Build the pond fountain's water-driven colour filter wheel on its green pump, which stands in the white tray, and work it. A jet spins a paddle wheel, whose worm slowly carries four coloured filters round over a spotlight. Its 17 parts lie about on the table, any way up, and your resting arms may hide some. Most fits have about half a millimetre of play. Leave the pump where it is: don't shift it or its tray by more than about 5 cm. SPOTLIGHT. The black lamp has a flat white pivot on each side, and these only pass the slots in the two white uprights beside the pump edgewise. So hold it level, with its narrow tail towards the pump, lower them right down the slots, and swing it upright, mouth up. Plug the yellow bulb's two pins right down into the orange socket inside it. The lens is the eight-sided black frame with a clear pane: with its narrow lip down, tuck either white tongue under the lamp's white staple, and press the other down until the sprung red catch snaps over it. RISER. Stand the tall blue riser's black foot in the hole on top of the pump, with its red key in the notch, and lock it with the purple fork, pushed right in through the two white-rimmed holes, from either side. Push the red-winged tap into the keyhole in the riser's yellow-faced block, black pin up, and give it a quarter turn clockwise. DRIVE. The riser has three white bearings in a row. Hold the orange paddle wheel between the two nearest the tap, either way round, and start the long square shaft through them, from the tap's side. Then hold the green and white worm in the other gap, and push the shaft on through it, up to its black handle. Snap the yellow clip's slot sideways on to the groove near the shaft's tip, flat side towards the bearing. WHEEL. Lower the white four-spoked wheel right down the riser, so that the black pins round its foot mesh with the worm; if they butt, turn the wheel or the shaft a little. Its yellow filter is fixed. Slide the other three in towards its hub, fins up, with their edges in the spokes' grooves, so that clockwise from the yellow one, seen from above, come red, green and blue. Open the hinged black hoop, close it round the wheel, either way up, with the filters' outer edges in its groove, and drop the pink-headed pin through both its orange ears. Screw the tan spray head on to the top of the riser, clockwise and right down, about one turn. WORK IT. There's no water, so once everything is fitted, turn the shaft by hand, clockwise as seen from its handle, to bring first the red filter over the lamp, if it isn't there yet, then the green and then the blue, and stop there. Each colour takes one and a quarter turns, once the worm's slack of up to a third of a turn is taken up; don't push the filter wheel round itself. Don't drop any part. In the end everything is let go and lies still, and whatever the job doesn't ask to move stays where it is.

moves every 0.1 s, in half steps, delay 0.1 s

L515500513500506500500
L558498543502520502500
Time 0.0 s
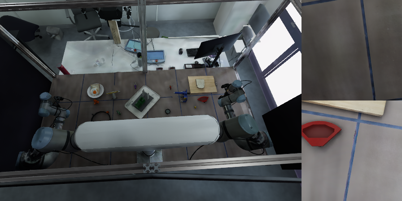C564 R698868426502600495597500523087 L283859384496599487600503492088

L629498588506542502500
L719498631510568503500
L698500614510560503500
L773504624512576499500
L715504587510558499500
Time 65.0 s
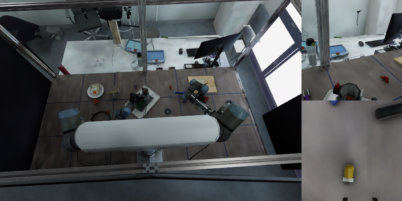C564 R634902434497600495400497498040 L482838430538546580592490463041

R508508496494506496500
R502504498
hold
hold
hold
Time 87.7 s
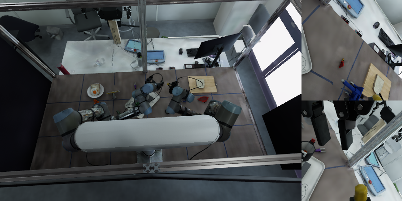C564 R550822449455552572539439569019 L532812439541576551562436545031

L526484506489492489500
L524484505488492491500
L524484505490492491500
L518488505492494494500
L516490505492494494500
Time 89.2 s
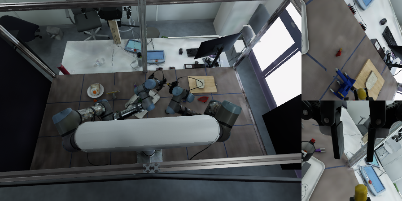C564 R550822449455552572539439569019 L538808441544577545551437559031

L508494502494496496500
L508494502492494494500
L508494502490494491500
L508492502489492489500
L508492502489490489500
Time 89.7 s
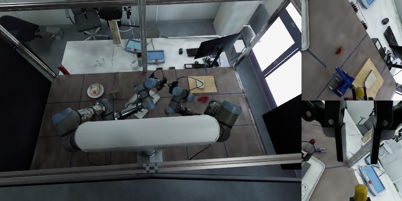C564 R550822449455552572539439569019 L539808441546578543547438562031

L508492500487490487500
L508492500487490487500
L508494500490492491500
L506494500494496494500
L504496502
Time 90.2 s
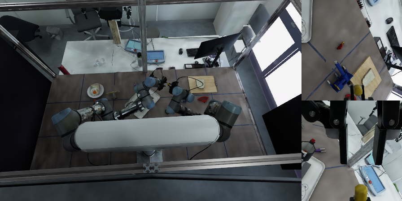C564 R550822449455552572539439569019 L540807441548578541541439568031

L502496502
L502496502
hold
hold
hold
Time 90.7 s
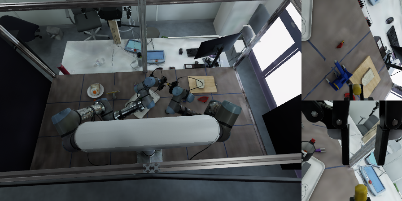C564 R550822449455552572539439569019 L541806441549577540540439569031

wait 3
L502506502
L506512504498502498500
L508516508
L512520509496504496500
L508516508
L508516508
L508516508
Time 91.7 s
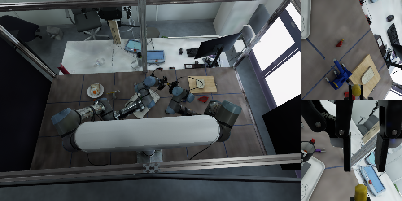C564 R550822449455552572539439569019 L542808442550577539540439569031

L506514508
L508514506
L508512506
L508512506
L508512504
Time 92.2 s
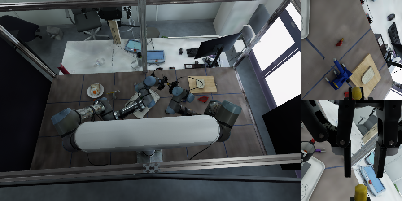C564 R550822449455552572539439569019 L543810444551577538540440569031

L508512504
L508512502
L508512502
L508510500
L508510500
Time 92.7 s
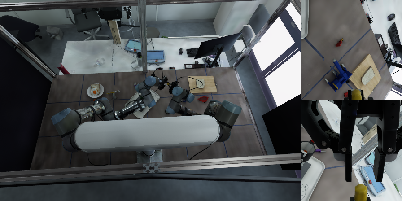C564 R550822449455552572539439569019 L544812445551577539540439569031

L508510500
L506508500
L506508500
L506508500
L506508498
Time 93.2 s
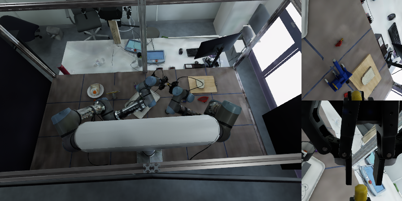C564 R550822449455552572539439569019 L545813445551577539540439569031

L506508498
L506508498
L506508500
L506508500
L506508500
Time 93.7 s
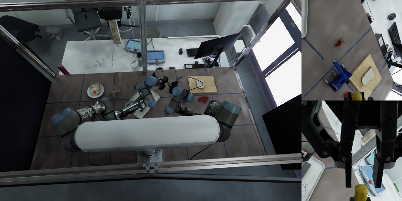C564 R550822449455552572539439569019 L545814445551577539540439569031

L506506498
L504506498
L504504498
L502504496
L502502496
L502502496
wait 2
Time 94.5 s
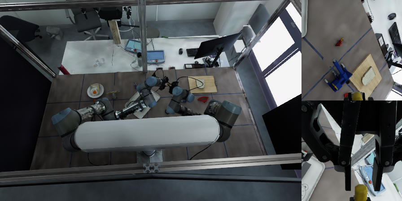C564 R550822449455552572539439569019 L546815445551577538540440569031

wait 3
L500502502
L502504502
L502506504498502500500
L504508504
L504506504
L504504504
L502502506
L502502506
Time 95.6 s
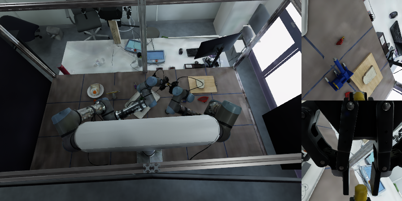C564 R550822449455552572539439569019 L547816445551578537540440569031

L502504506
L502504506
L504504506
L504504506
L504504506
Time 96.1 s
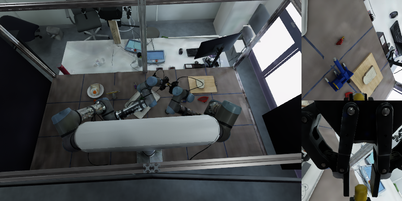C564 R550822449455552572539439569019 L547816446551578537540440569031

L504506506
L504504504
L502504504
hold
hold
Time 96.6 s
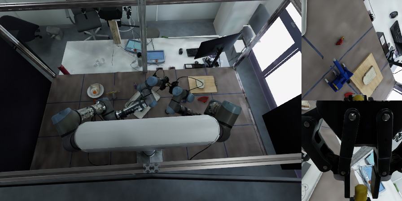C564 R550822449455552572539439569019 L547817446551578537540440569031

hold
hold
L502500500500500498470
L500500500500500498470
L500500500500500498470
hold
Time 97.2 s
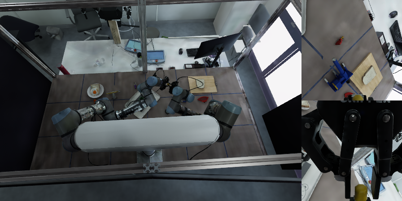C564 R550822449455552572539439569019 L548817446552577537540440569020

L498502500500500500478
L498502502500500500484
L498502502500500500484
L498502502500500500484
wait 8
R498502498500498500514
R498500498500498500512
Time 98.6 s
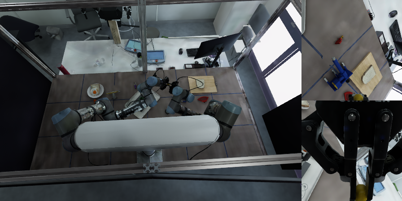C564 R550822449455552573539439568019 L548817446552577537540440569016

R498500498500498500512
R498500498500498500512
R498500498500500500511
hold
hold
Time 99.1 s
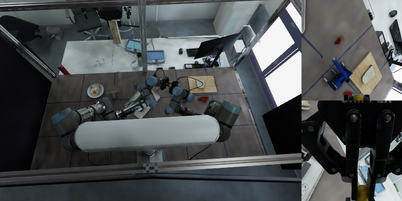C564 R550822449454552572539439569031 L548817446552577537540440569016

hold
hold
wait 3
R507490488
R515482477
R531466454
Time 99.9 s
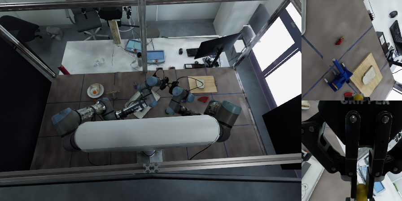C564 R550821448455552573539439568031 L547817447552577537540440569016

R544454434
R539460442
R531472458
R519484475
R511494487
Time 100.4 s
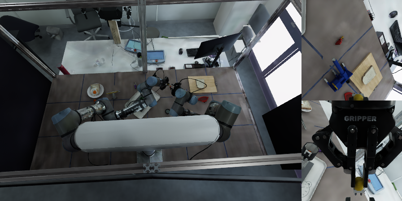C564 R555816441455552573539439568031 L547817447552577537540440569016

R506498494
R504500496
hold
hold
hold
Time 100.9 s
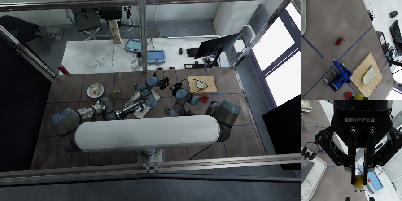C564 R556816440455552573539439568031 L547817447552577537540440569016

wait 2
L496504502498496502490
L484518507490488503490
L465538516480476507490
L440562527465458510490
L414584535453440513490
L388600540443424515490
L365610542435406518490
